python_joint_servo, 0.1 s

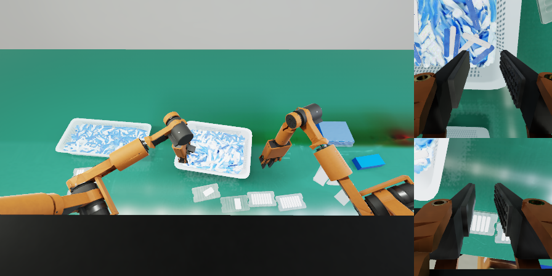R joints 133 -75 -123 -72 33 103 14, 430 -263 134, 0 0 -100, 19 -98 0, 21. L joints -112 -98 146 -75 -11 89 45, 470 97 130, 9 -5 -99, -98 19 -10, 34. Torso joints 67. Base. Camera 60 0 944, 53 0 -85, 0 -100 0
right.servo_j([2.321, -1.304, -2.143, -1.255, 0.578, 1.799, 0.249])
right.gripper.move(0.021)
left.servo_j([-1.959, -1.715, 2.550, -1.314, -0.192, 1.558, 0.780])
left.gripper.move(0.034)
torso.move(0.067)
base.move(0.000, 0.000, 0.000)

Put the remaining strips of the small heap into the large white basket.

right.gripper.move(0.022)
left.servo_j([-1.937, -1.704, 2.548, -1.356, -0.184, 1.585, 0.748])
left.gripper.move(0.036)
